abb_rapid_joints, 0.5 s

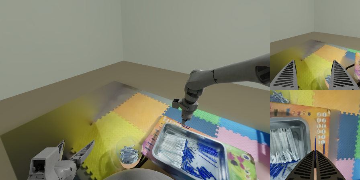R joints 55 -37 -133 -81 73 -53 18, 587 -325 84, 18 -13 -98, 79 -57 22, 2. L joints 126 -18 -6 -163 5 16 -19, 336 271 232, 93 3 -35, 3 -100 -1, 119. Base. Camera 35 25 677, 87 0 -50, 0 -100 1
T_ROB_R: MoveAbsJ [54.7,-37.4,-133.5,-81.1,73.0,-53.5,17.8], vmax, fine, tool0;
T_ROB_R: g_MoveTo 1.8;
T_ROB_L: MoveAbsJ [125.7,-18.4,-6.4,-163.5,5.3,16.4,-18.6], vmax, fine, tool0;
T_ROB_L: g_MoveTo 118.9;
Set_base [0.0,0.0,0.0];

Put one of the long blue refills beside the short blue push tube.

T_ROB_R: MoveAbsJ [49.6,-27.6,-132.3,-65.1,70.0,-51.0,24.7], vmax, fine, tool0;
T_ROB_R: g_MoveTo 0.0;
